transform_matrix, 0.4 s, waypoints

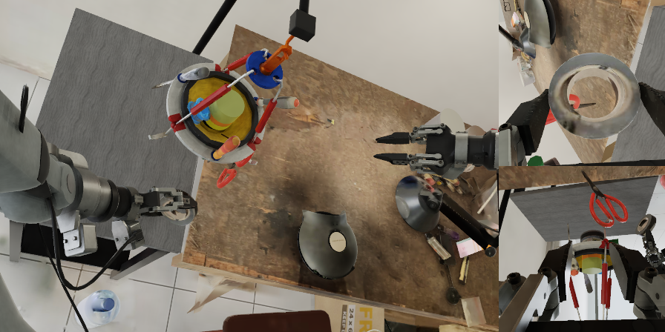R 474 -284 343, 10 66 -74, -99 16 0, 35. L 337 19 133, 26 -81 -52, -10 51 -85, 73. Camera 82 235 926, 40 -37 -84, 11 -89 44
right matrix: -0.122 -0.987 0.105 0.474 -0.732 0.161 0.662 -0.284 -0.670 0.004 -0.742 0.343; gripper: 0.035
left matrix: -0.959 -0.103 0.265 0.337 -0.280 0.510 -0.813 0.019 -0.051 -0.854 -0.518 0.133; gripper: 0.073

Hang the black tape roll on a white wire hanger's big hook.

right matrix: -0.122 -0.987 0.105 0.475 -0.732 0.161 0.662 -0.284 -0.671 0.004 -0.742 0.343; gripper: 0.036
left matrix: -0.918 0.320 0.235 0.364 -0.021 0.551 -0.834 0.099 -0.396 -0.771 -0.499 0.160; gripper: 0.032
